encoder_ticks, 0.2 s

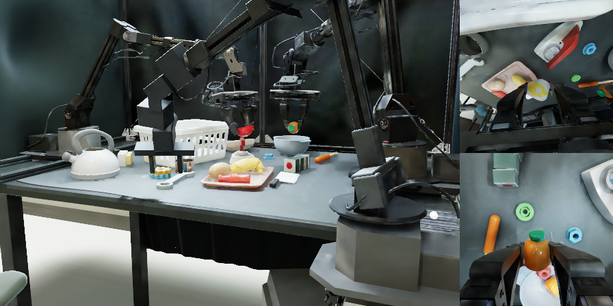R joints -41 11 9 8 75 -135, 224 -168 109, -17 0 -99, -4 100 1, 26. L joints 10 32 -21 -5 72 -148, 70 -61 106, -6 -16 -99, 93 -37 0, 45. Camera -1022 -497 248, 90 39 -17, 40 -92 -1
1577,2174,2155,2138,2901,512,26,2166,2412,1804,1993,2862,360,45

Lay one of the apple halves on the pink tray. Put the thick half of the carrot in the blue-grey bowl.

1550,2245,2067,2120,2929,461,0,2121,2448,1765,2006,2868,392,0
